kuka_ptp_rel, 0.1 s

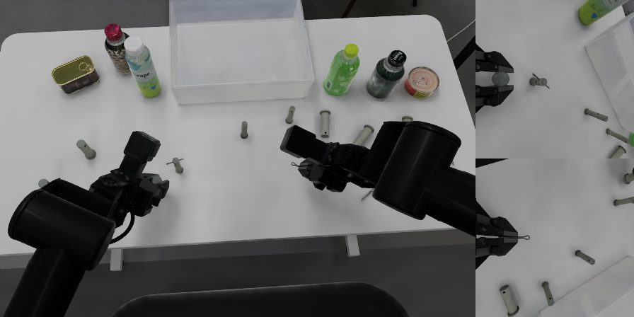R joints -49 -50 73 -112 -37 57 11, 434 -138 75, 31 32 -90, 91 -37 18, 3. L joints 1 24 -16 -122 9 76 -15, 404 183 55, 47 -26 -84, -50 -87 -1, 20. Camera 143 11 846, 38 0 -93, 1 -100 0

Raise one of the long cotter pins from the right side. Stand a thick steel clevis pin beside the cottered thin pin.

R: PTP_REL {A1 -0.36, A2 0.31, A3 2.05, A4 -1.20, A5 3.21, A6 -1.98, A7 -0.12}
R: GRIP(0.0)
L: PTP_REL {A1 0.11, A2 0.08, A3 -0.04, A4 0.51, A5 -0.09, A6 -0.73, A7 0.04}
L: GRIP(0.0)
